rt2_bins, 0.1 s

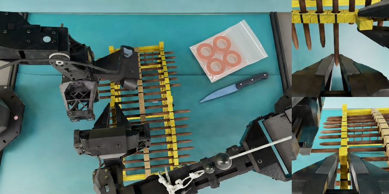R -3 83 190, 94 11 -31, 10 -99 -5, 9. L 24 138 178, -9 -1 -100, -99 -9 9, 4. Camera -135 6 694, 29 1 -96, 0 -100 -1

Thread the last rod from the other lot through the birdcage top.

0 128 128 128 129 128 128 255 128 128 128 128 128 128 255
